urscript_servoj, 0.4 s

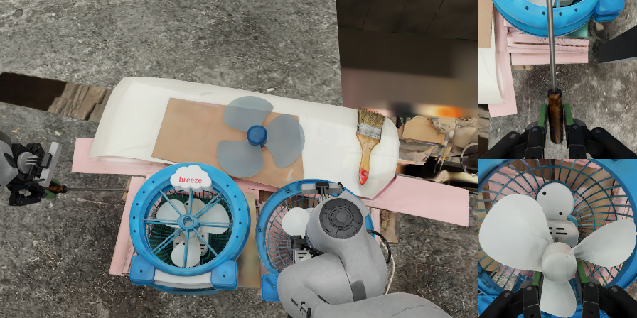R joints 6 -13 15 -163 -2 156 15, 362 -155 163, 12 -4 -99, 18 -98 6, 39. L joints 17 -14 12 -140 -14 117 128, 383 431 284, 0 -30 -95, -100 0 0, 19. Camera 78 -7 1261, 39 5 -92, 12 -99 0
servoj([0.1094, -0.2341, 0.2677, -2.8527, -0.0393, 2.7188, 0.2623]) # right
rq_move(140) # right
servoj([0.2956, -0.2530, 0.2115, -2.4458, -0.2491, 2.0370, 2.2335]) # left
rq_move(198) # left

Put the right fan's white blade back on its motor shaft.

servoj([0.0843, -0.1652, 0.2810, -2.8506, -0.0786, 2.7939, 0.2968]) # right
rq_move(255) # right
rq_move(254) # left
